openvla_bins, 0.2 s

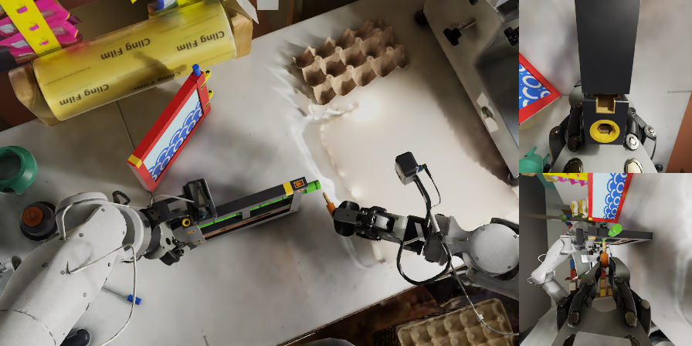R 132 70 955, -94 -22 27, 22 21 95, 12. L -131 112 1007, 43 11 90, 36 89 -28, 32. Camera 1063, 0 -30 -95

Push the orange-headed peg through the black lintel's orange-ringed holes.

118 129 123 121 115 136 0 128 128 128 128 128 128 68
